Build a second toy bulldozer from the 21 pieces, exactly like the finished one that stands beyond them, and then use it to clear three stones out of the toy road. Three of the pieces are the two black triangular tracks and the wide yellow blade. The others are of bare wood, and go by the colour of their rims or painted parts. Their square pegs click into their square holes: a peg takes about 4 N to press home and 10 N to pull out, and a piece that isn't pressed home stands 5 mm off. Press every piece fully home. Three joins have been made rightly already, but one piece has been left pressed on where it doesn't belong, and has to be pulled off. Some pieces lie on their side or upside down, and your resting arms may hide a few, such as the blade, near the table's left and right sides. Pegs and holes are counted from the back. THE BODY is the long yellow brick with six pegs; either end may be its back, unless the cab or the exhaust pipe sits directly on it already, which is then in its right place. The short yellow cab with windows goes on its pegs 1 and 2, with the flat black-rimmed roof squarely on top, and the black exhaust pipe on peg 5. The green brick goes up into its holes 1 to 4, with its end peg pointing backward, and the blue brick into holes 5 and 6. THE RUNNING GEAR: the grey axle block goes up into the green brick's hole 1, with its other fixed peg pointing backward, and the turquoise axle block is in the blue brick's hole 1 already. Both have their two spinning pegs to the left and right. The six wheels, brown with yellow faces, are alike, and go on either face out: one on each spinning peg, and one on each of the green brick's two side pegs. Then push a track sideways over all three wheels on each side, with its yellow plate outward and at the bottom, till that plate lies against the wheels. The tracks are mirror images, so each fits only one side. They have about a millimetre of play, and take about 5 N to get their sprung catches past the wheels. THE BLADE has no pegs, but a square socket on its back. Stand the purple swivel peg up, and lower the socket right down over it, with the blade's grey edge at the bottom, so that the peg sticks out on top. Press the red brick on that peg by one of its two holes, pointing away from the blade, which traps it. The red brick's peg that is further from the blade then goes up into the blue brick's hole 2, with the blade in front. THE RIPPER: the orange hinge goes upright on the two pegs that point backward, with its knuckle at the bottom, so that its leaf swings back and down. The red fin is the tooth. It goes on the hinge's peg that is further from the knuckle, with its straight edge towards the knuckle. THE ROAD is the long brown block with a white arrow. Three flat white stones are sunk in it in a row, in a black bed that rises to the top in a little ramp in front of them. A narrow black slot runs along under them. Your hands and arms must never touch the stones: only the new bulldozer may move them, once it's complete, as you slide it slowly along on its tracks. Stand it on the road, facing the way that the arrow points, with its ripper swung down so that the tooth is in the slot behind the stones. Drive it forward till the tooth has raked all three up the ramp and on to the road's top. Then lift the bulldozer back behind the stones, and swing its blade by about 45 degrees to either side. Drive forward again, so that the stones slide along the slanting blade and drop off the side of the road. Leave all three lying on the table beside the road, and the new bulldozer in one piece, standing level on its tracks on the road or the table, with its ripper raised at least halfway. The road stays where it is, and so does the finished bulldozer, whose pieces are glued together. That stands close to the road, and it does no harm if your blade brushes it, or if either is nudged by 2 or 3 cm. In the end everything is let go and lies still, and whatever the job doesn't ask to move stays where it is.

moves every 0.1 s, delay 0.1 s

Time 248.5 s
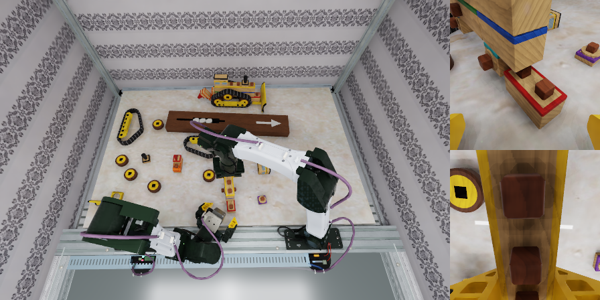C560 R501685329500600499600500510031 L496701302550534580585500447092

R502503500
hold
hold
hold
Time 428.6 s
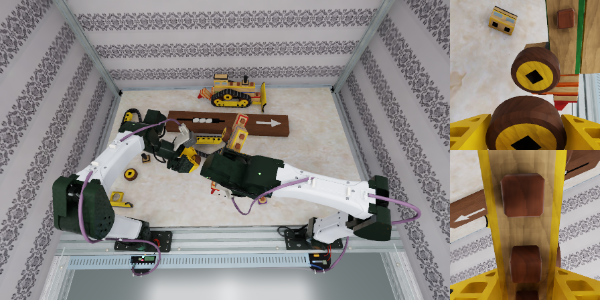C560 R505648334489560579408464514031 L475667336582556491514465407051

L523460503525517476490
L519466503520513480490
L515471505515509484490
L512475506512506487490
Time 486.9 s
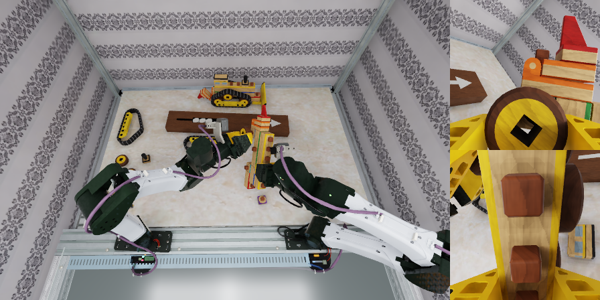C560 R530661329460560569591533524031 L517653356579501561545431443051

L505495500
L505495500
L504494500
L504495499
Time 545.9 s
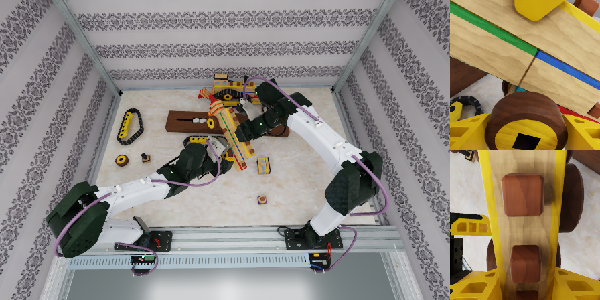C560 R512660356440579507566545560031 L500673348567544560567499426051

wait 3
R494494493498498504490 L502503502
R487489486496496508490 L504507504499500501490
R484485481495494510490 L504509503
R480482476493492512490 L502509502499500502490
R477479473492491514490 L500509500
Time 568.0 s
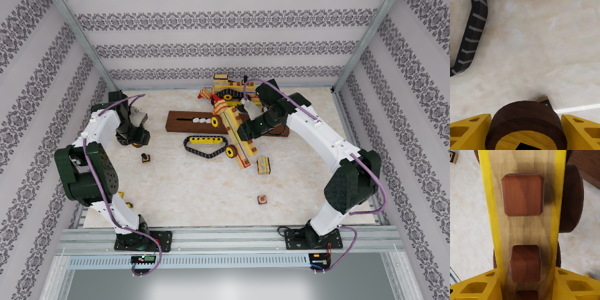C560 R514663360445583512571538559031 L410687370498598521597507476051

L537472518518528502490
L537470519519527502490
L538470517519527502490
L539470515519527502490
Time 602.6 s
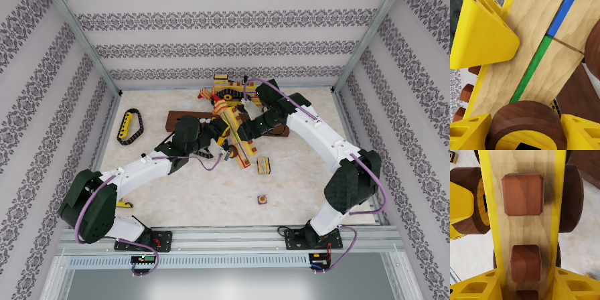C560 R514663360445583512571538559031 L500662365571538560470593477051

hold
L501500500501501500490
L502500501
hold
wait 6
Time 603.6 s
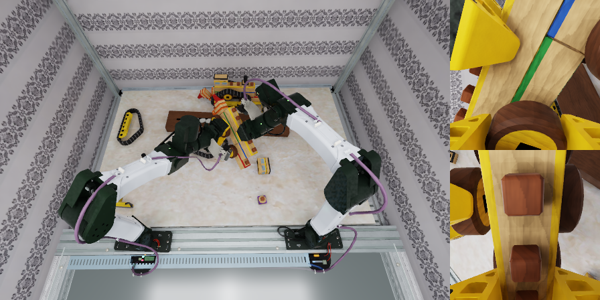C560 R514663360445583512571538559031 L500661364571537559470593478051

hold
hold
hold
hold
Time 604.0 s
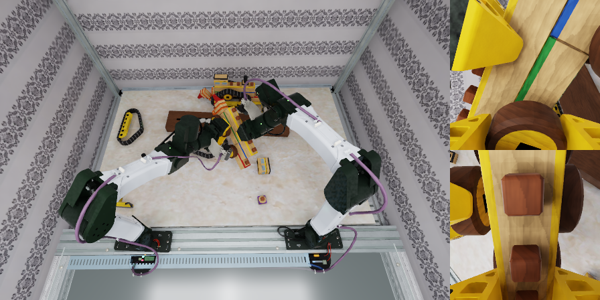C560 R514663360445583512571538559031 L501661365572537559470593478051

hold
hold
hold
L500501500
L500502500
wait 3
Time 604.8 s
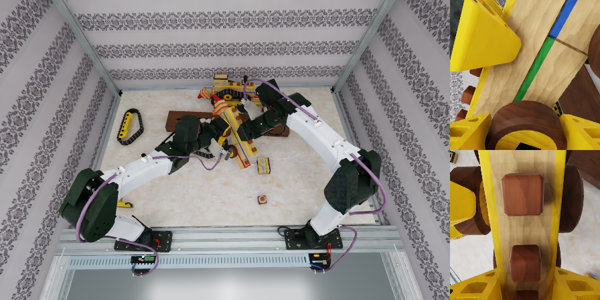C560 R514663360445583512571538559031 L501661365572537559470593478051

hold
L499502499
L499502499
L499502499
L499502499
L499502499
L499502499
L499502499
L499502499
L499502499
L499502499
L499502499
L499502499
L499502499
L499502499
L499502499
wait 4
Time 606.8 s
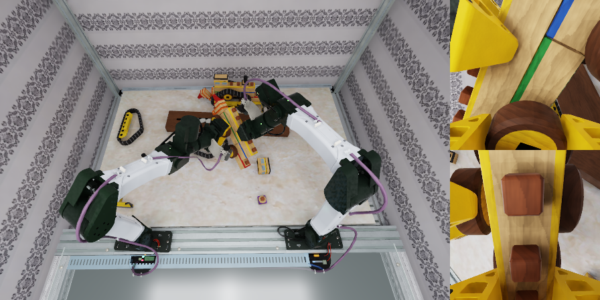C560 R514663360445583512571538559031 L501662365572537559470593478051

hold
L501500501
hold
L502501501
L502501502
L502501502
L502501502
L502501502
L502501502
L502501502
L502501502
L502499501
hold
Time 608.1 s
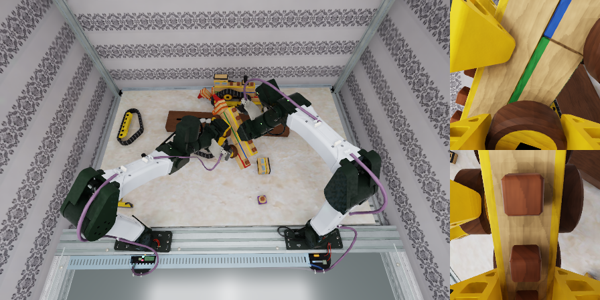C560 R515663360445583513571538559031 L501663365572537559470593478051

hold
hold
hold
hold
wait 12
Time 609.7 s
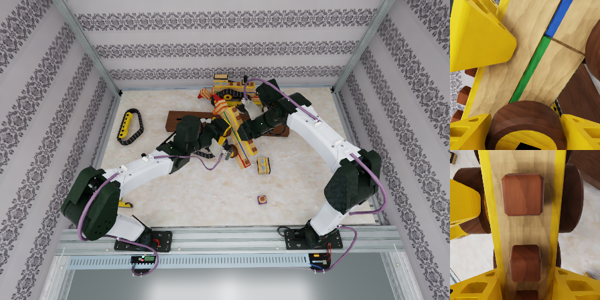C560 R515663360445583513571538559031 L501662365572537559470593478051

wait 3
L500499500
L500499501
L501498501499499500490
hold
hold
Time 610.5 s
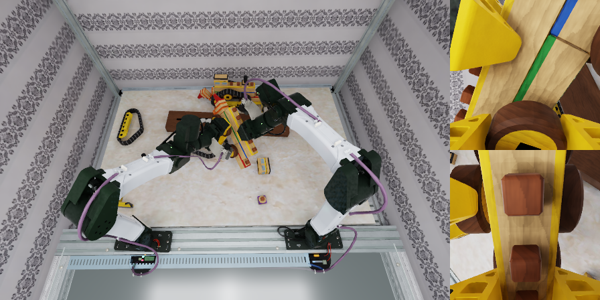C560 R515663360445583513571538559031 L501661366572536560471593479051

L499503499
L499504499
L499504499
L499504499
L499504499
L499504499
L499504499
L499504499
L499504499
L499504499
L500504499
L500503499
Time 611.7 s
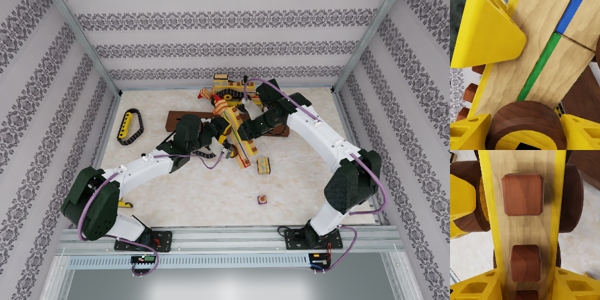C560 R515663360445583513571538559031 L501661366571537560471593478051

L500502499
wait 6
L500501500
L500500500
L497498498
L494497495
L494496495
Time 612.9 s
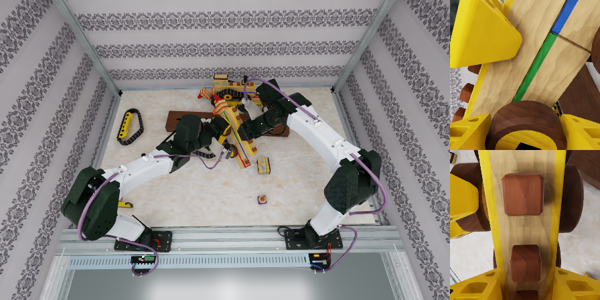C560 R515663360445583513571538559031 L501662366571538560470592476051

L493493494
L492490492
L492488492
L491487491503501499490
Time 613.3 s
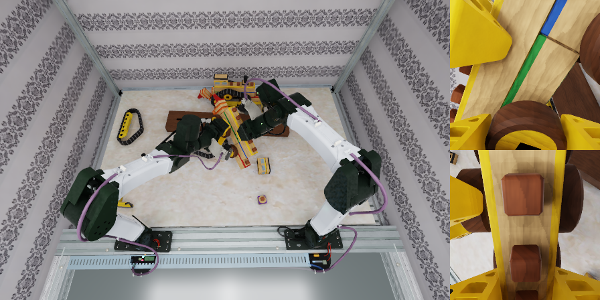C560 R515663360445582512571539559031 L500662365570540559469592475051

L489489490503501499490
L489491490
L490493492
L492494494
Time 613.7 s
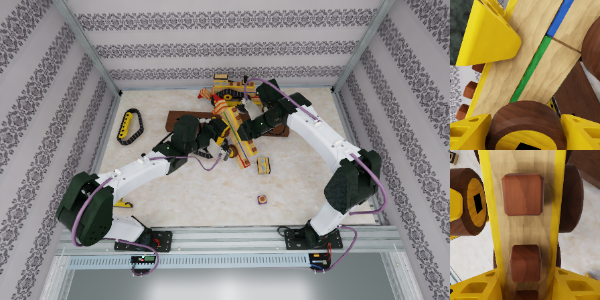C560 R515663360445582512571539559031 L499661363570539559470592475051

L493495495
L493495496
L493495496
L493495496503501499490
L493494496503501499490
L493494496503501499490
L494494496503501499490
L494494496503501499490
L494494496503501499490
L494494496503501499490
L494494496503501499490
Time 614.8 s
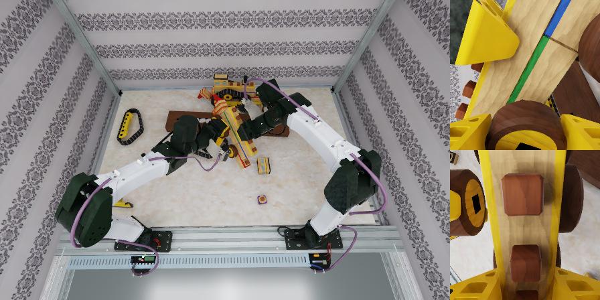C560 R515663360445582512571539559031 L499661363570540559469592475051

L495493497503501499490
L498493498503501499490
L500496499
L501498499
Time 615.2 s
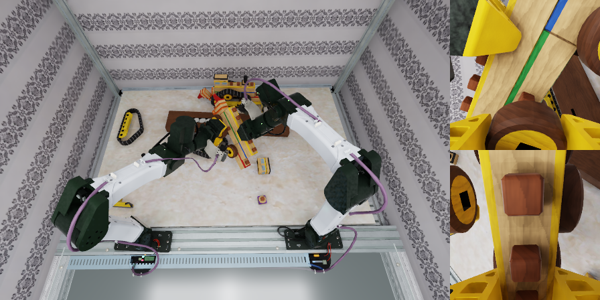C560 R515663360445582512571539559031 L497660363570538560470592476051

L501498499
L501498499
L501498499
L501498499
L501497499
L501497499
L501497499
L501497499
L499496496
L497495494502503500490
L495494493502503500490
L495495492501503501490
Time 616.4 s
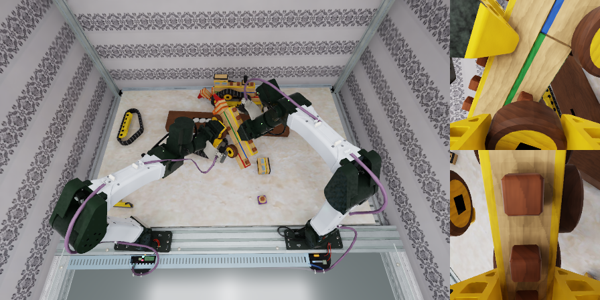C560 R515663360445583513571538559031 L496659361571537560470593478051

L494499490500503502490
L494502489499503503490
L499507496498501503490
L504510503497500502490
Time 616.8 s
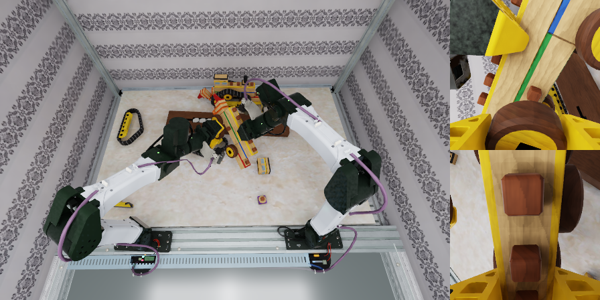C560 R515663360445583513571538559031 L495656359572536559469593481051

L506511505497500502490
L508513507497500502490
L509512509497499502490
L510510510
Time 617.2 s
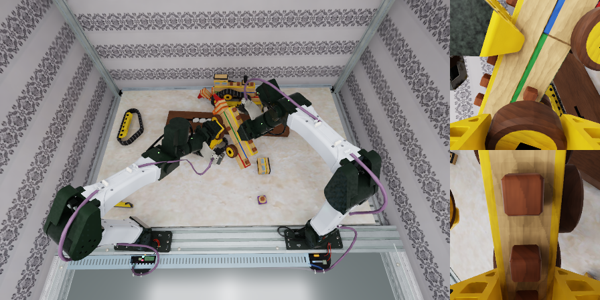C560 R515663360445583513571538559031 L495658359572537559468593480051

L511505512
L511501514
L512498515
L511497513501498499490
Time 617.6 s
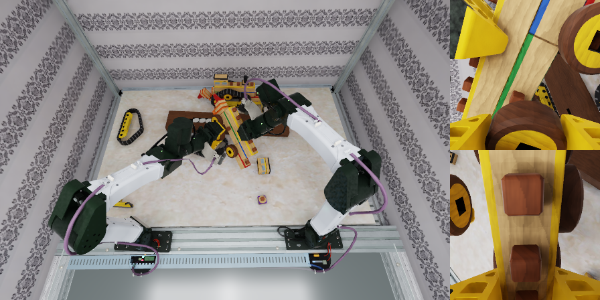C560 R515663360445583513571538559031 L496661361571540558467591477051

L510496511502498498490
L509495509502498498490
L508494509502498498490
L508496508
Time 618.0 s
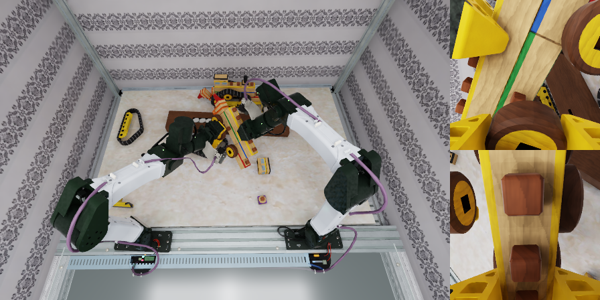C560 R515663360445583513571538559031 L496661361571540558467592478051

L508496508
L508496508
L508497508
L508497508
L508497508
L508497508
L508497508
L507497507
L504495505
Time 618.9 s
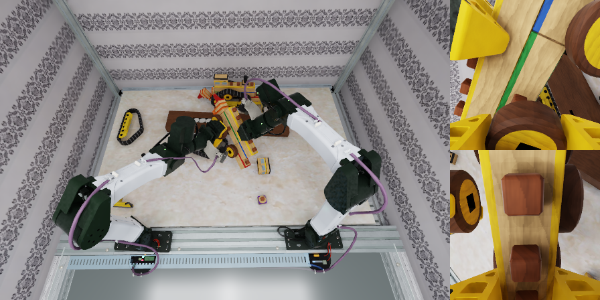C560 R515663360445583513571538559031 L497662363571540558467592478051

L502496503
L501497501
L501498501
L501498501
L501498501
L501498501
L501498501
L501498501
L501498501
hold
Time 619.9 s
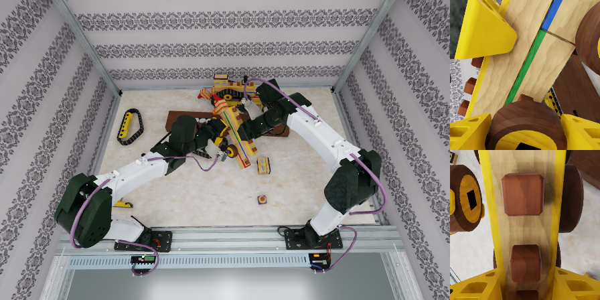C560 R515663360445583513571538559031 L498660364571538559468592478051

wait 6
L503501501
L505502502499499500490
L506503502
L506503503498499499490
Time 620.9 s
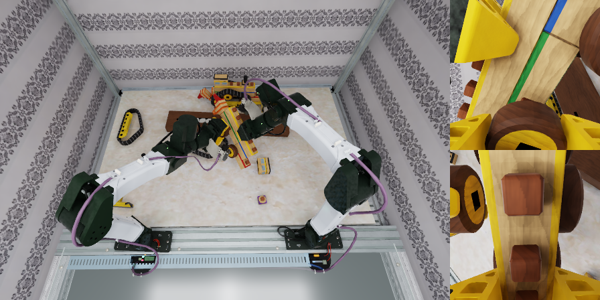C560 R515663360445583513571538559031 L500661364571539559468592477051

L504502502
L502500502
hold
hold
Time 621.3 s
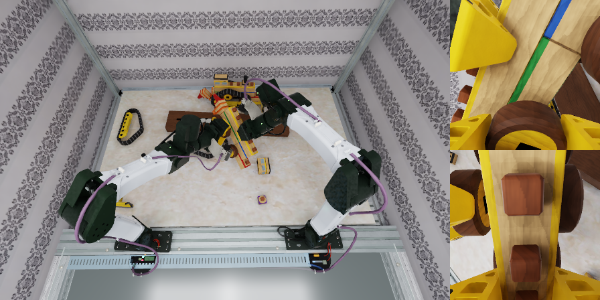C560 R515663360445583513571538559031 L500662365570539559469592476051

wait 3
L501499501
L502499502
L502500502
hold
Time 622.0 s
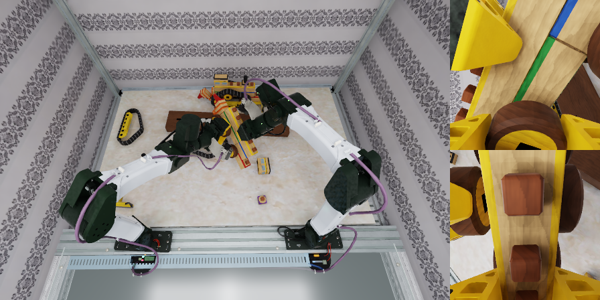C560 R515663360445583513571538559031 L501661365571539559469592476051

L500502500
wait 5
L500503500
L500504500
L500504500
L500503500
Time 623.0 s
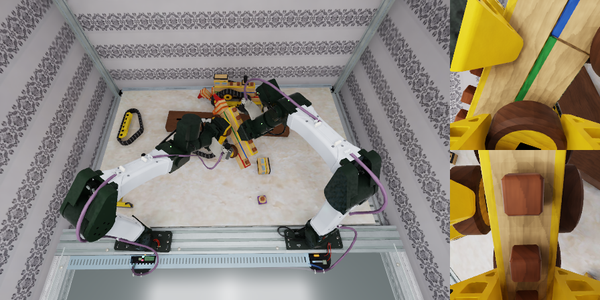C560 R515663360445583513571538559031 L501661365571539559469592476051

L500503499
L500503499
L500503499
L499503499
L499503500
L499503500
L499503499
L499503499
L499503499
L499503499
L499503499
L499503499
L499503499
L499503499
L499503499
L499503499
L499503499
L499503499
L499503499
L499503499
L499503499
L499503499
L499502500
L500501500
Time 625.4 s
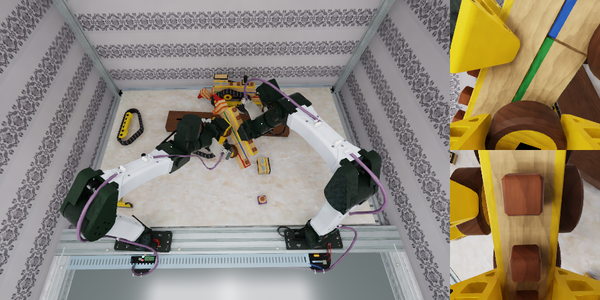C560 R515663360445583513571538559031 L501662365571539559469592476051

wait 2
L501500501
hold
L502501502
L502501503
L502501502
L502499502
L502499501
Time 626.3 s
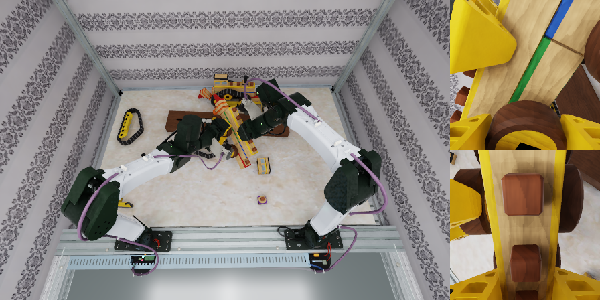C560 R515663360446583513572538559031 L501663366570539559469592476051

L502499502
L502499501
L502499502
L502499501
L502499501
L502499501
L502499501
L502499501
L502499501
L502499501
L501499501
L501498501
hold
hold
L501498501
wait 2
L501498501
L501498501
L501498501
hold
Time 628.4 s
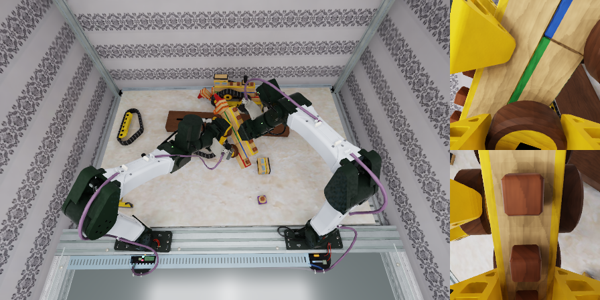C560 R515663360446583513572537559031 L502663366570539559469592476051

R498499499
R498499499
R498499499
hold
hold
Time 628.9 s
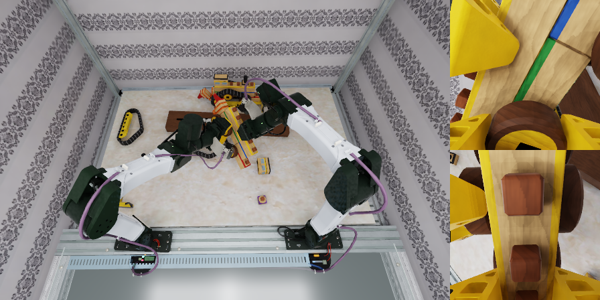C560 R515663360444582512571539559031 L502662366571539559469592476051

L499501499
L499500499
hold
L499499499
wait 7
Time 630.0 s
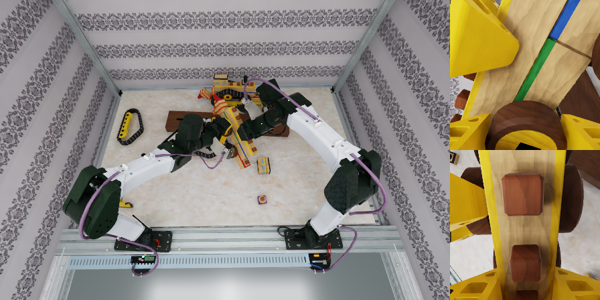C560 R515663360445582512571539559031 L502662366570539559469592476051

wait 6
R493495495500497504490 L503503501
R485490489500494507490 L506507503499501501490
R480486485500491510490 L506509502
R476482481500489512490 L507510502
R473480479499488514490 L507511502499501501490
R474480479499488514490 L507511502
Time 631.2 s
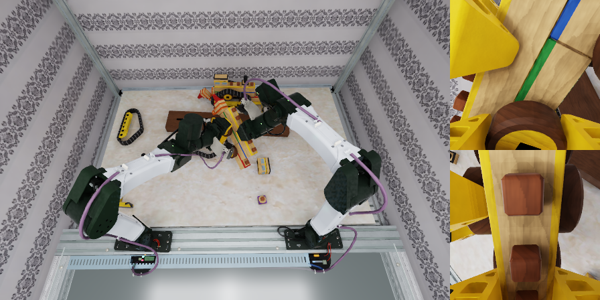C560 R514663360445583512571538559031 L502662366570540559469592475051

R472477477499487515490 L508511502
R471476476499486516490 L508511502
R470474475499485516490 L508512502
R468473473499484517490 L508512502499501502490
R466471471499483518490 L508513502
R464470470499482519490 L509514501
R464469469499482520490 L509515501
R464469469499482520490 L509514501
R464469469499482520490 L509514501
R464469469499482520490 L509514501
R464469469499482520490 L509514501
R464469469499482520490 L509514501
R464469469499482520490 L509515501
R464469469499482520490 L509515501
R464469469499482520490 L509514501
R464469469499482520490 L509514501
R464469469499482520490 L509515501
R464470469499482520490 L509514501
R464469469499482520490 L509514501
R470475474499485516490 L509512503499502501490
R476480480499488513490 L510509505499503500490
R482484485500491510490 L509506505500503499490
R485488489500493508490 L508505504
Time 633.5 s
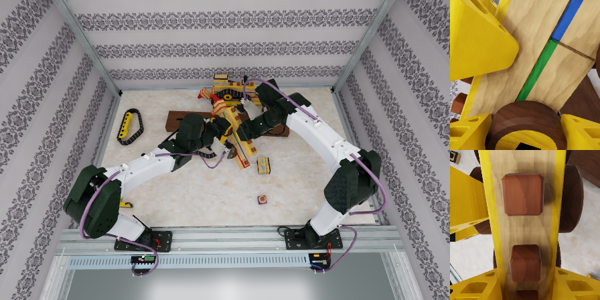C560 R514662360444582512571539559031 L502662367570540559469592475051

R486490489500494507490 L506504503
R489492491500495506490 L506505503
R492494493500496504490 L506504503
R494496495500497503490 L506504503
R496497497500498502490 L506504503
R498499498500499501490 L506505503
R500500499500500501490 L506505503
R501502500500501500490 L506504502
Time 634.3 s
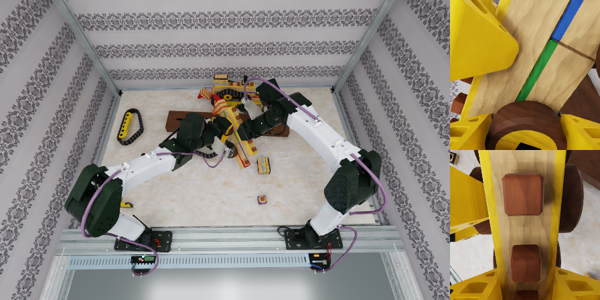C560 R515662360445583513571538559031 L503662367571540559469592475051

R501502500 L504504501
L504504501
L504504501
L504504501
L504504501
L503504501
L503504500
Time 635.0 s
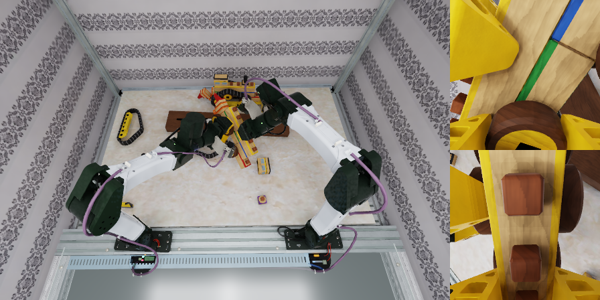C560 R515663360445583513572538558031 L504663367571539558469592476051

R499501499 L502504500
R499501499 L503504500
R499501499 L502503500
L503503500
R499501499 L502503500
L503503500
L502503500
L503503500
L502502500
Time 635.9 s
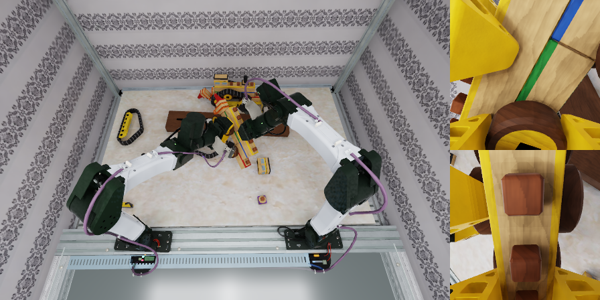C560 R515663360446583513572538558031 L504663367571540558469592475051

L502501500
R498499499 L502501500
R498498499 L502501499
R499498499 L502500499
R499498499 L502500500
R498498499
R499498499 L502500500
R498498499 L502500499
R498498499 L502500499
R499498499 L502500499
R499498499 L502500500
R498498499 L502500500
R511496501501502499490 L502500500501501499514
R523494503501505498490 L502500499501501499514
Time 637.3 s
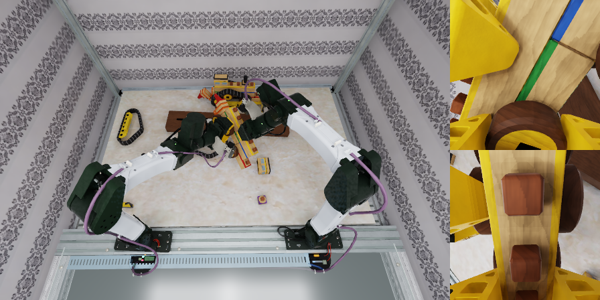C560 R515663360446583513572538558031 L504664367571540558469592475051

R537492504502509497490 L502500499501501499512
R548489503502511496490
R551487502503512495490
R553487499502512494490 L495500499
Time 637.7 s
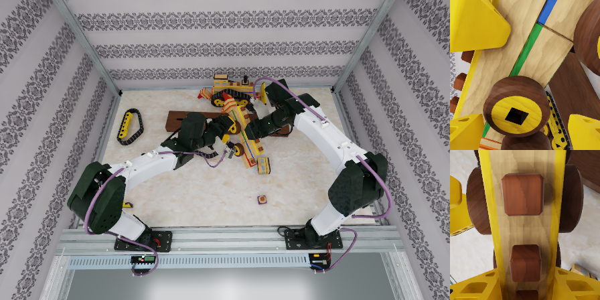C560 R525662362447583519577537552031 L504663367572539557469592476064

R553490495501512493490 L491498496
R553494491499512492490 L488496493
R554496488498513491490 L486494487499499500500
R554497485497513491490 L483491483497499500500
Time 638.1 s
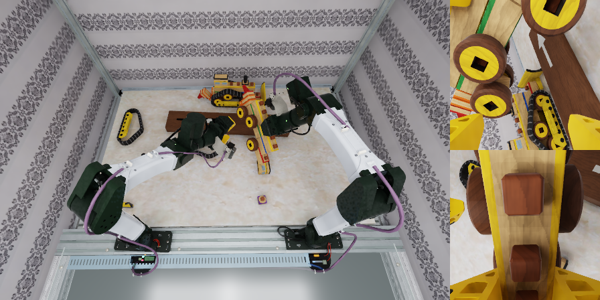C560 R539659363452584527584534543031 L504663366573539556469592476064

R553497484497513491490 L482490482496499500500
R553498481497513491490 L490499485490498501500
R552498478497513491490 L498510488484497502500
R551499476496513491490 L505516490481496502500
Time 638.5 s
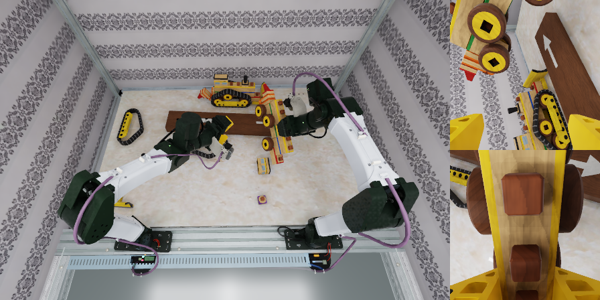C560 R551657361459585533589530533031 L502659363573539556471592474064

R551500475496514490490 L511512492480495502500
R551501475496515490490 L515515492479495502500
R549503475495515489490 L514519492479495503500
R550503475495516488490 L512522492478493505500
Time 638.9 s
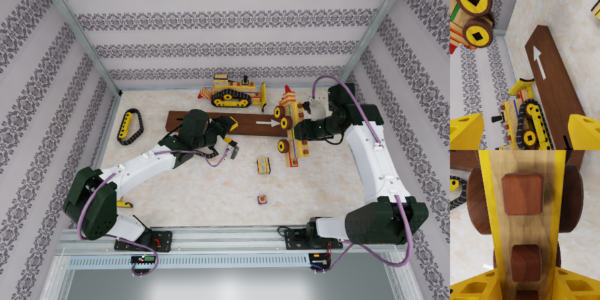C560 R567655355470587539595525518031 L508660361574547549472587458064

R551503477495517487490 L513523491477492506500
R544504479495515488490 L511520491480492506500
R547504481496516486490 L511521489479491507500
R549504482496517485490 L511524487477490508500
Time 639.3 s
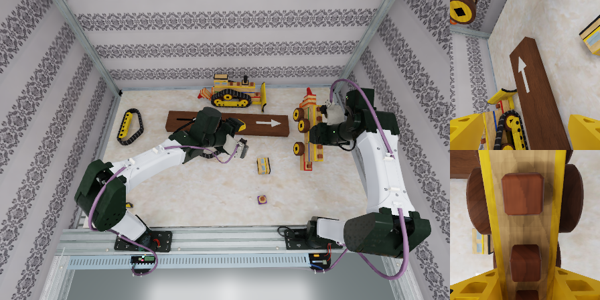C560 R578655352482589542598518506031 L514663360572555543473579445064

R542504484496515487490 L507521489481491508500
R527506502498510487490 L505521487481491508500
R512508520501504488490 L503522486481490509500
R506509531503502489490 L506521486482491509500
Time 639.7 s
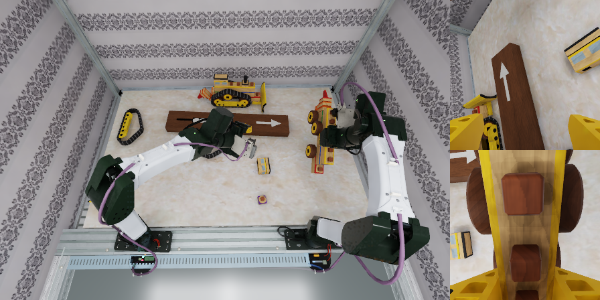C560 R586656351495590543600508496031 L520666357568564536474566430064

R501511542504502491490 L508522483481490510500
R500513546505503491490 L508524480479489512500
R502511539504504492490 L504522483482490511500
R501508535505505493490 L503523479481489513500
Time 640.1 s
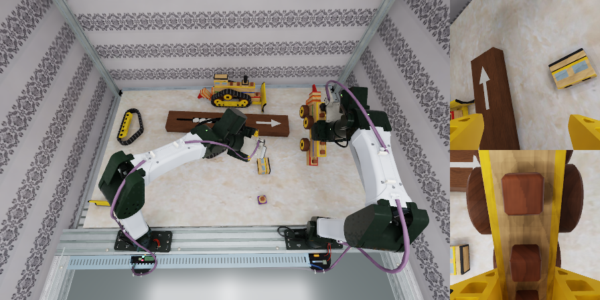C560 R581659360495589546600504502031 L526669354564571529475555420064

R501506532505505494490 L502526476480487515500
R505505525504506494490 L505527471478486517500
R509504518503507495490 L504528467478485519500
R514502512502508495490 L499529465478484521500
